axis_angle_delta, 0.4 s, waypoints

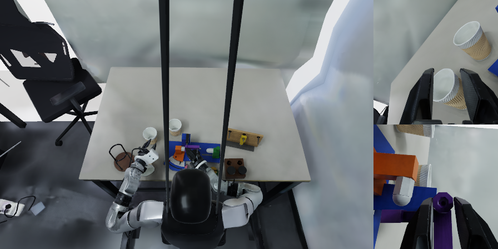R 303 27 118, 76 65 -7, 0 10 99, 18. L 321 189 153, 93 -32 -18, -35 -64 -69, 27. Camera -117 3 1061, 51 3 -86, 3 -100 -2

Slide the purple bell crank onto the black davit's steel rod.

right position: 1.4 -0.1 0.1; rotation: 0.66 0.30 -0.69 0.4; gripper: 0.5
left position: 0.0 0.0 0.0; gripper: 2.8
